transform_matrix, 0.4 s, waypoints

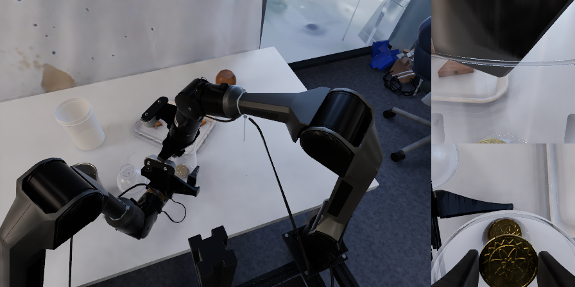R 305 -44 136, 24 20 -95, 64 -77 0, 38. L 300 -45 53, 71 -62 -34, -66 -76 -1, 82. Camera -119 -6 718, 56 -19 -81, -31 -95 0
right matrix: 0.729 0.643 0.236 0.305 0.612 -0.766 0.196 -0.044 0.307 0.001 -0.952 0.136; gripper: 0.038
left matrix: 0.250 -0.655 0.713 0.300 -0.224 -0.755 -0.616 -0.045 0.942 -0.006 -0.336 0.053; gripper: 0.082

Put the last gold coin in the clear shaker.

right matrix: 0.733 0.637 0.236 0.305 0.606 -0.771 0.198 -0.044 0.308 -0.002 -0.951 0.137; gripper: 0.050
left matrix: 0.248 -0.656 0.713 0.300 -0.226 -0.755 -0.616 -0.045 0.942 -0.008 -0.335 0.053; gripper: 0.072
